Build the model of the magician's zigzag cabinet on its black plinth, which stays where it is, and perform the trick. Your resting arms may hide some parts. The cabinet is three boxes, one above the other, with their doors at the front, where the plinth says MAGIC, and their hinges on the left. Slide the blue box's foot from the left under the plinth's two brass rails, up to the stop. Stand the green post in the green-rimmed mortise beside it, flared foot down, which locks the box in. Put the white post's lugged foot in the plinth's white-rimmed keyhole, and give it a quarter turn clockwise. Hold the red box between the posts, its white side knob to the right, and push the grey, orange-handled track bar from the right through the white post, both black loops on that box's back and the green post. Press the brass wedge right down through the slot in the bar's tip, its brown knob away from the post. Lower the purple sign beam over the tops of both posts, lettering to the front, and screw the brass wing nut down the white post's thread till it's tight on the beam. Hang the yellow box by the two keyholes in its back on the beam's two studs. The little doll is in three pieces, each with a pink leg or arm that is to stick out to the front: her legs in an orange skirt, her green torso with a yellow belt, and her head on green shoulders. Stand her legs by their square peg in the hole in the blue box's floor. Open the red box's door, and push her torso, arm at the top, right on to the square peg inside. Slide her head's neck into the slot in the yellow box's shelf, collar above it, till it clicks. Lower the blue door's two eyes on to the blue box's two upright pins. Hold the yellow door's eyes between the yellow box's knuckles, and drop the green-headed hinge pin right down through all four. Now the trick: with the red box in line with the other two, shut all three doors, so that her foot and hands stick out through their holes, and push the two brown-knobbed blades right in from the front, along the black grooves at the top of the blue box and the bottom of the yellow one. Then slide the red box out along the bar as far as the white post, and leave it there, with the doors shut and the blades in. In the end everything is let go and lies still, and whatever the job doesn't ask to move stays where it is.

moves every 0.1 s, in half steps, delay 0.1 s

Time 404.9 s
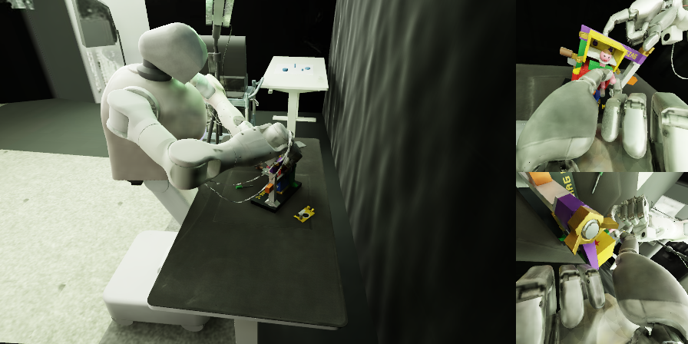C532 R520651521467580550406471484094e452607434 L508663541574477437448538424008e434618641

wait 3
L502500499
L505500496
L507502495501502497494
L505502496
L505500496
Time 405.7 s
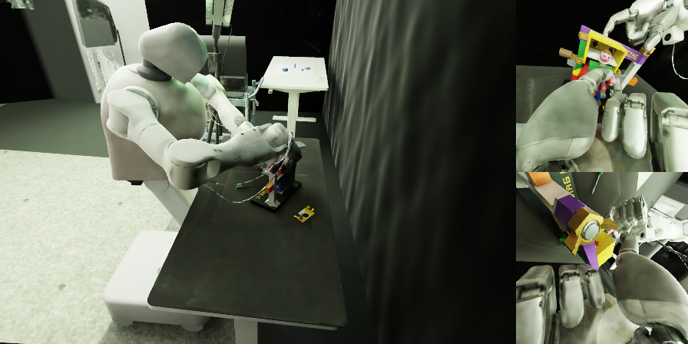C532 R520651521467580550406471484094e451607434 L510663540574476437448539424008e435618641

L505500496502502499494
L503500497
L504500498
L505502496
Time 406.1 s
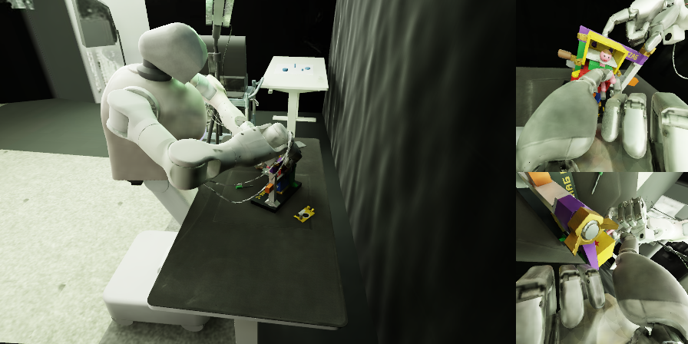C532 R520651521467580550406471484094e451607434 L510663539573476436448540425008e435619640

L507500495
L505500496
L505500496
L505500496
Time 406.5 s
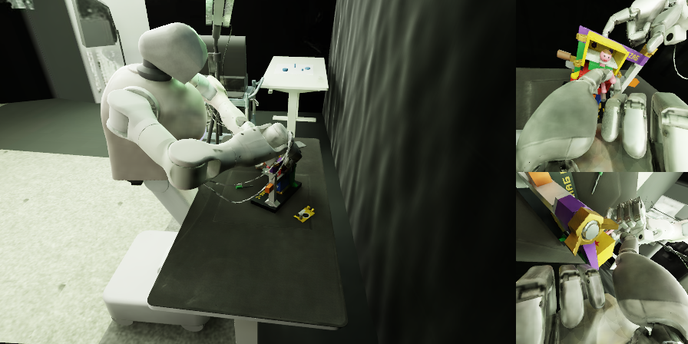C532 R520651521467580550406471484094e451607434 L512663539573476436448540425008e436619639

L505500498
L507502497
L507502495
L505500496
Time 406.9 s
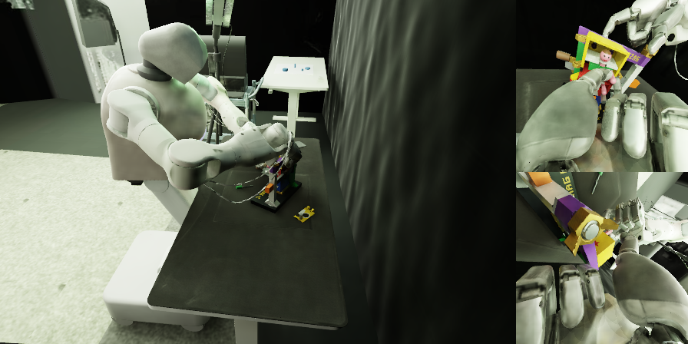C532 R520651521467580550406471484094e451607434 L513663538573476436447540425008e437619638

L505500498
L507502497e512494497
L507500495e514494496
L505500496
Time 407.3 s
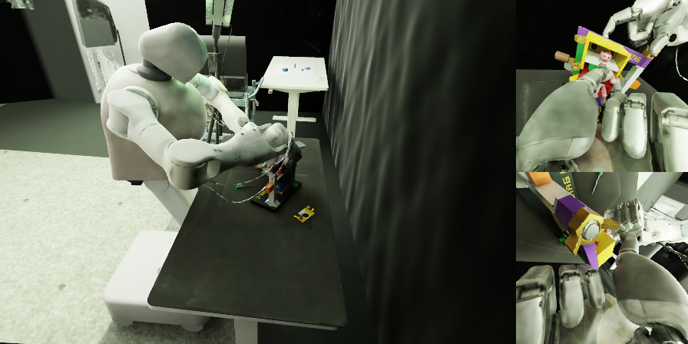C532 R520651521467580550406471484094e451607434 L514663537573476436447540425008e438619638

L505502498
L505502498
hold
hold
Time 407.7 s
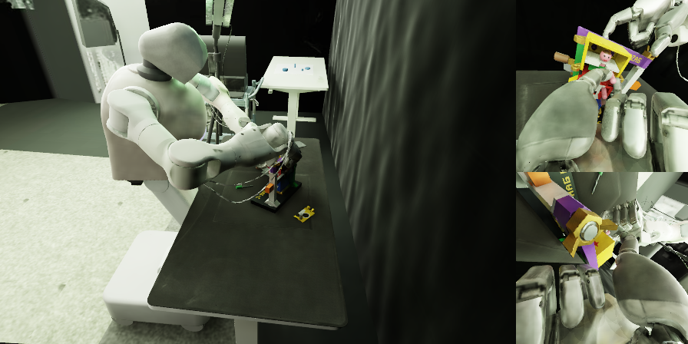C532 R520651521467580550406471484094e451607434 L515662536573476436447540425008e439619637

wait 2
L502502499500502500514
L502502499500502500511
L500502500500500500506
hold
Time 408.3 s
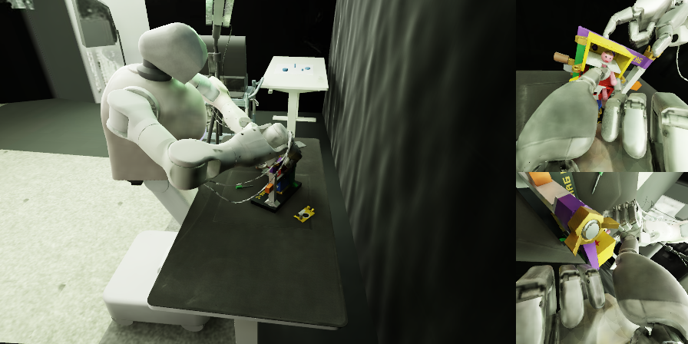C532 R520651521467580551406471484094e451607434 L515663536573476436447540425015e440619637

hold
hold
L495500504
L491502508
L489504509
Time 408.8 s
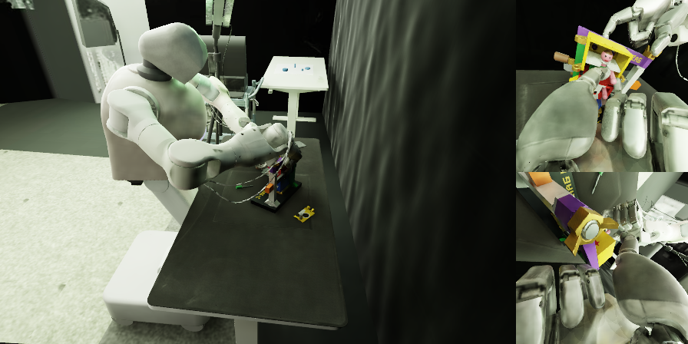C532 R520651521467580551406471484094e451607434 L515663537573476436447540425015e439619637

L491504508
L492504508
L492504508
L492502506
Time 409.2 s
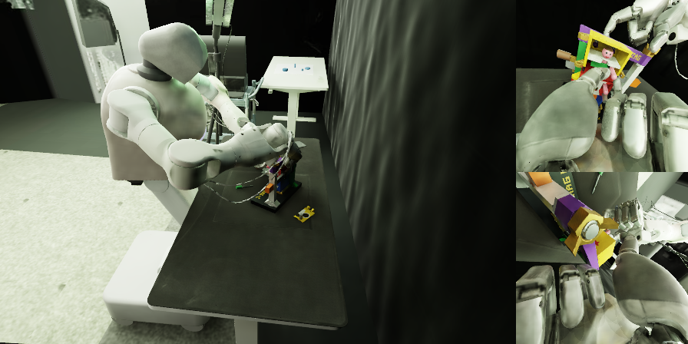C532 R520651521467580550406471484094e451607434 L513664539573476436447540425015e438619638

L493502505
L496502506
L495502504
L493502505
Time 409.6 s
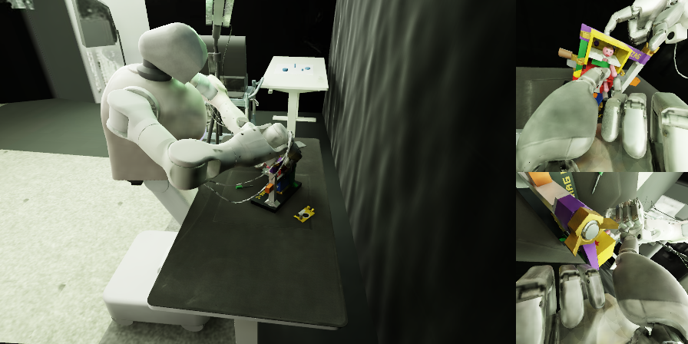C532 R520651521467580550406471484094e451607434 L512664540573476436447540425015e437618639

L493502505
L495502504
L495502504
L493502505
